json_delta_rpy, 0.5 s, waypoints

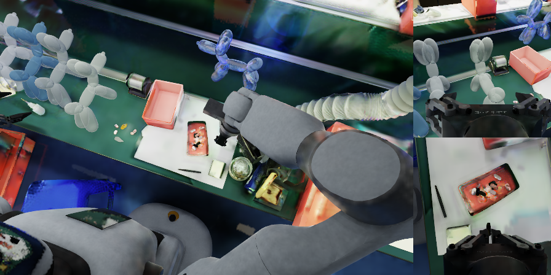R 425 -148 132, 2 16 -99, 99 -13 0, 6. L 296 463 275, 75 -29 -60, -37 -93 -2, 102. Camera 144 -198 966, 31 11 -94, 33 -95 0

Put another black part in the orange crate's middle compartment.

{"right": {"position": {"x": -1.3, "y": -175.8, "z": 40.1}, "rotation": {"roll": -1.4, "pitch": 0.4, "yaw": -5.0}, "grip": 0.02}}
